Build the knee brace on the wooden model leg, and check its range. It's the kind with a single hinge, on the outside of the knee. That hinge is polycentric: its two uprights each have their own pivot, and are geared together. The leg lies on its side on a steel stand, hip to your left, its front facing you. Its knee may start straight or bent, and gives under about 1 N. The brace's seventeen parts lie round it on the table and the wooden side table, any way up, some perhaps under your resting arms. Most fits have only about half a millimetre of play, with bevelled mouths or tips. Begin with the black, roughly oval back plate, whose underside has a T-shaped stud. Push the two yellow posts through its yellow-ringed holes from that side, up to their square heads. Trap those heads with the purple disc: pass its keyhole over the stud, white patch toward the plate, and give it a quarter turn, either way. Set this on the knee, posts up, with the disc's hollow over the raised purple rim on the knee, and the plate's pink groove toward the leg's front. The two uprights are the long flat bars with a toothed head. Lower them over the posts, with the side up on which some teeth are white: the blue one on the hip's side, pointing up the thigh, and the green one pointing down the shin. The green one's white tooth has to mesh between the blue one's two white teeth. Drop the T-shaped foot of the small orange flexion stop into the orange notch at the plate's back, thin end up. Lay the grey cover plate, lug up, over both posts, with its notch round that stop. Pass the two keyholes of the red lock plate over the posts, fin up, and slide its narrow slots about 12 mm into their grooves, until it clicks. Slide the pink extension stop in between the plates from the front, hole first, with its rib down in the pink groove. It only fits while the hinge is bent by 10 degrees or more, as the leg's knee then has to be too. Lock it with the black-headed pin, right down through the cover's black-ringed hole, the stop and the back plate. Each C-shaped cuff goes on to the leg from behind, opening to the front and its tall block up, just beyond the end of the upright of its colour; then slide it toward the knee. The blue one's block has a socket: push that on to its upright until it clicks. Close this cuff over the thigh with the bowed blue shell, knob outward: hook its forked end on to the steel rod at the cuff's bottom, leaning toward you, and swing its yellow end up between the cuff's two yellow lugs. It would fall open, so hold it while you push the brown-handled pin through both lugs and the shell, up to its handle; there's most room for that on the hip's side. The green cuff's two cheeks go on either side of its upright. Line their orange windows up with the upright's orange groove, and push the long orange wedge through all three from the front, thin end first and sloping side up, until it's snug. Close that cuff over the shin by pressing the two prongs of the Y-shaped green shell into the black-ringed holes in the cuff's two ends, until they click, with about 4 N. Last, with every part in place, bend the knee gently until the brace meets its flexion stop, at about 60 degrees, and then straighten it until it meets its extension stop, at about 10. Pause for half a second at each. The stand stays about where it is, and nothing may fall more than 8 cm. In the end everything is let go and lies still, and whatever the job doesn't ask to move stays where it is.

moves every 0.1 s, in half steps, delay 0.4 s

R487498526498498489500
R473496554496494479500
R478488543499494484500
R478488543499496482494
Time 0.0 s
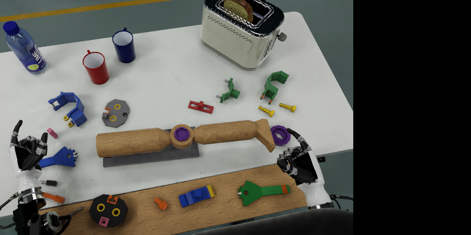C563 R562672321444428540537521591092e592665215 L402678338533442575420525554092e433679223

R471496556497496475494e528504554
R474490550500494480500e529502552
R476490552499494475491
R470498560496494469491
R478488543500494480500
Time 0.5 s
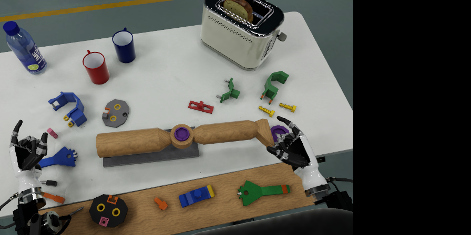C563 R555673334430441541537519591087e595667223 L402678338533442575420525554092e433679223

R477492545500496480492
R469504555496494469492
R480492539500496480500
R482492539500496480492
R471510547493494470492
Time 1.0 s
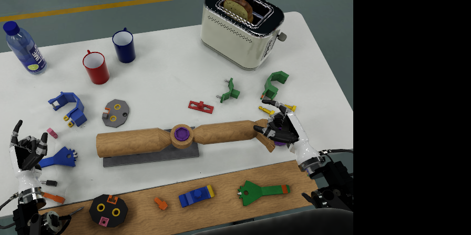C563 R549674345417460539537515592074e600667237 L402678338533442575420525554092e433679223

R467502557496494467489
R468502553498494467492
R482496533502496480500
R485498528499496484492
R481512527496496479492
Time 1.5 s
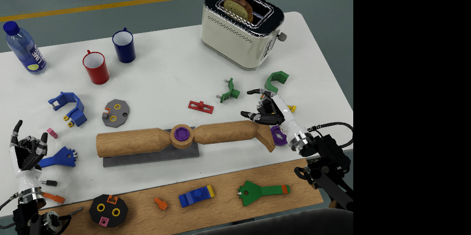C563 R542676357408485537535511593058e600666252 L402678338533442575420525554092e433679223

R481504527500496480500
R488500518500498488500
R491502515498498491491
R490506512498496489491
R490504510500498490500
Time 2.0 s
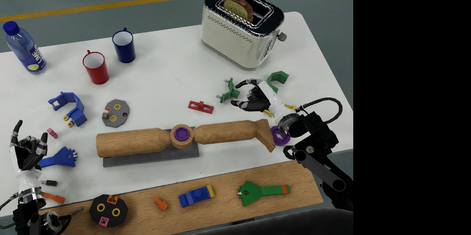C563 R537679364406504533533506594047e598663264 L402678338533442575420525554092e433679223

R490504508498498491500
R490504508498498491500
R492502511500498492500
R492504509500498492500
R495504507499500494500
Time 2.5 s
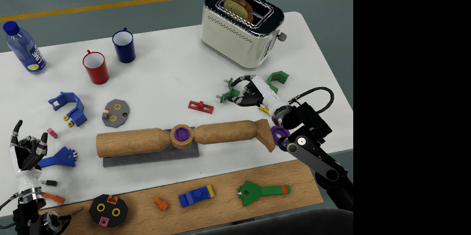C563 R535680367406512531532505595038e597661269 L402678338533442575420525554092e433679223

R495500503
hold
hold
hold
R486514512497496485495
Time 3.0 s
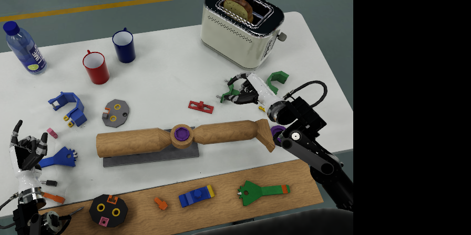C563 R533681369406518530531504595038e595660273 L402678338533442575420525554092e433679223

R470528521493492470495
R463524525496492469500
R463524524496492469500
R470528521494494466500
R474526521496494467500
R473530515498494469500
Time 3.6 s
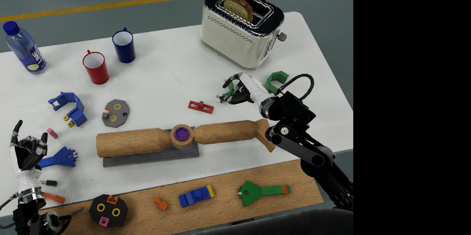C563 R530686371409533526528503596033e591658277 L402678338533442575420525554092e433679223

R473530511497496471500
R481518505497496481500
R483514503498498491500
R491522502499500494500
R490522500499498496500
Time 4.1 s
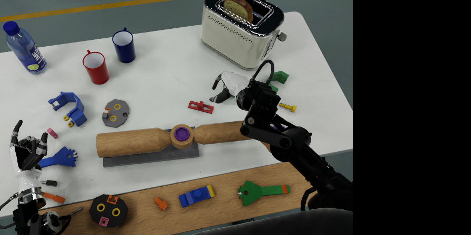C563 R524697375425563519523499597033e580653288 L402678338533442575420525554092e433679223

R492516500499498496500
R494512501
R492510500
R494512499498500498500
R494512499
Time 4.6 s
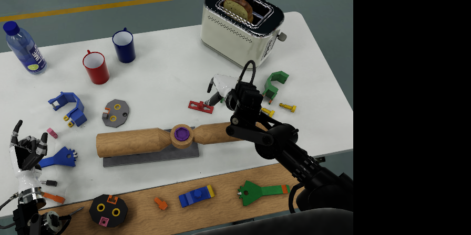C563 R521702376429568517522499598033e574652290 L402678338533442575420525554092e433679223

R494510501501498496500
R496508501
hold
hold
hold
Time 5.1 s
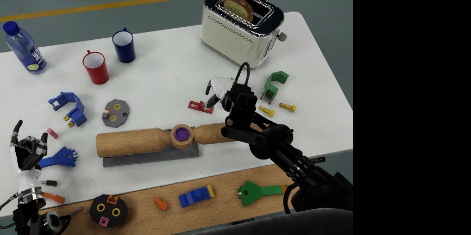C563 R520705376431570516521498598033e572652290 L402678338533442575420525554092e433679223

hold
R498504500
R498510500
R496512499
R496512499
R496512499
R496512501
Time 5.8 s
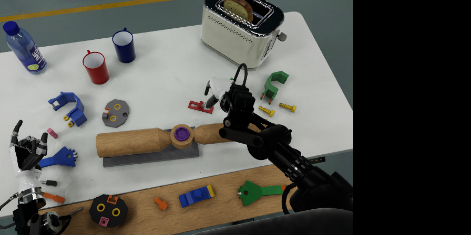C563 R519706376431570516521498598033e571652290 L402678338533442575420525554092e433679223

R496512501
R496508499
R496508499
R496512501
R496512501
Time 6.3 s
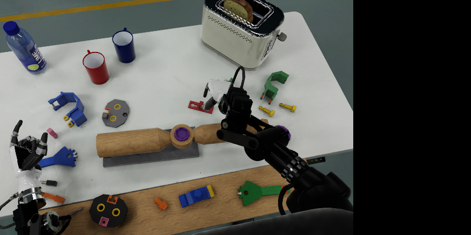C563 R519709376431570516521498598033e569653290 L402678338533442575420525554092e433679223

R496512499e495492507
R496512499e497490507
R503506507
R501506504
R498504500498500500469
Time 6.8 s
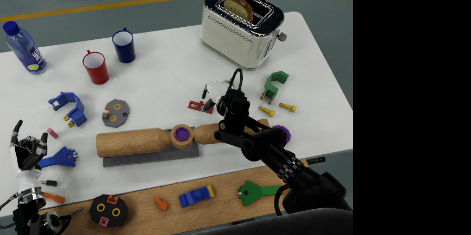C563 R517712375431570516520498598033e567652290 L402678338533442575420525554092e433679223

R498500500500500500469
R498500500500500502488
R498502500500500500488
R500502498500500500488
hold
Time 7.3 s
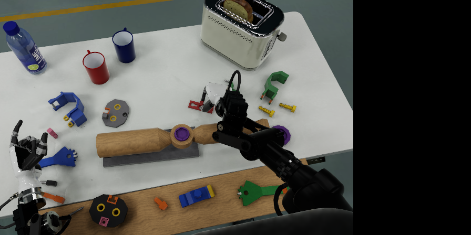C563 R517713376431570516521498598016e566651291 L402678338533442575420525554092e433679223

hold
hold
hold
hold
hold
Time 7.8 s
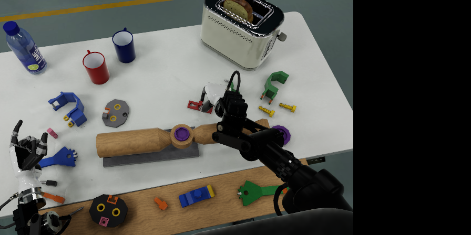C563 R517713376430570516521498598016e567651291 L402678338533442575420525554092e433679223

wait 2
R500466498
R503434496500496502490
R482414497503488507490
R468412496505482507490
R479406484505480505490
R505402474505484505490
R527422452507486503490
R538444430506484499490
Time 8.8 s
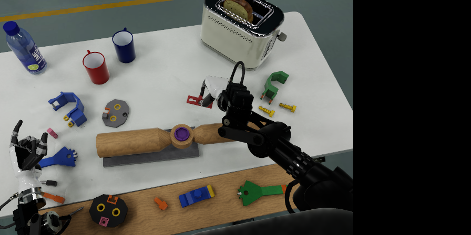C563 R513698374427568511513498599016e574651291 L402678338533442575420525554092e433679223

R534488417502490498490
R510516406501494504490e490580411
R515510423503496505490e504554423
R516510428503498505490
R522510429504502503490
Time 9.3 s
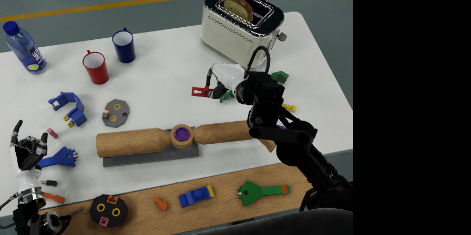C563 R519678362425566506500491600016e581657282 L402678338533442575420525554092e433679223

R523512433504502501490
R517522432500500502490
R521526433496502499490
R522528437496502497490e505516432
R512542445493502497490
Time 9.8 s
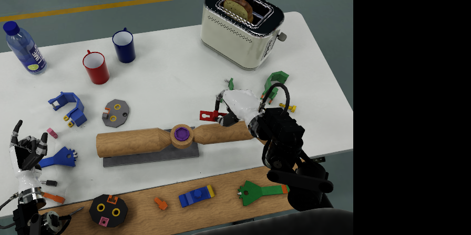C563 R524679345424564510500485599016e582670263 L402678338533442575420525554092e433679223

R509558451489502496490
R509554461489502496490
R508558469491502496490
R504560476493502497490
R506556479493500495490
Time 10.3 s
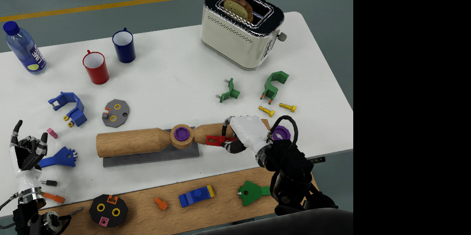C563 R529688330426566509502489599016e585673248 L402678338533442575420525554092e433679223

R505542485494500497490
R504534491
R501530494
R503526496498500498490
R501520496
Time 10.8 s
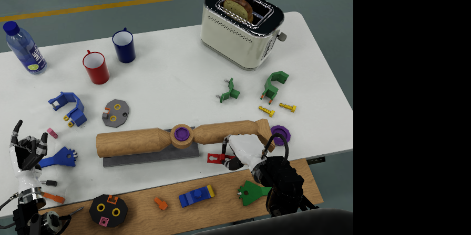C563 R530701325428569505503495600016e587673242 L402678338533442575420525554092e433679223

R498514498
R500514498
R500514498
R501514496
R498512498e511496508
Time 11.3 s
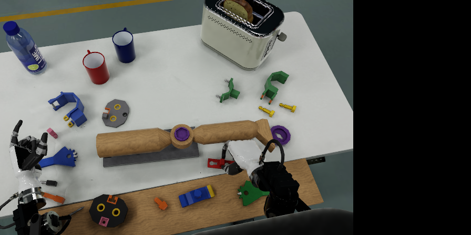C563 R530707324429570505503496600016e588673240 L402678338533442575420525554092e433679223

R498508498e510496510
R506502503
hold
hold
hold
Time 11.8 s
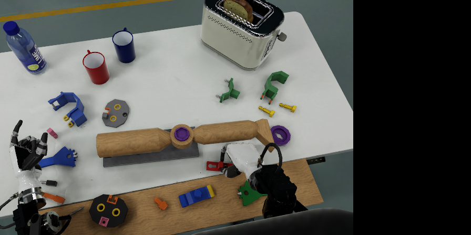C563 R530710323429570505503496600016e589672240 L402678338533442575420525554092e433679223

hold
R498504502
R498508502
R500512500502500498490
R500512500
R500514498
R500512498
